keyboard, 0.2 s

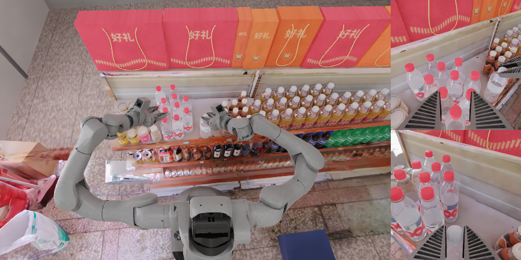R 47 1059 690, -44 66 61, 81 0 58, 30. L -181 960 657, 43 64 63, 83 0 -56, 52. Camera 1267, -1 87 50, 100 1 0

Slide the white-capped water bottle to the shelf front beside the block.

R> a15 r2 w2 x12
